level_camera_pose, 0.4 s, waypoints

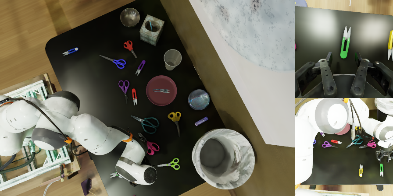R -139 1343 -250, -41 90 -15, -48 -8 87, 57. Camera 1414, -1 99 13, 100 1 0
R465836188459590485452492587057

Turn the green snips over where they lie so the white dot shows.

R464849188460591487468500595056
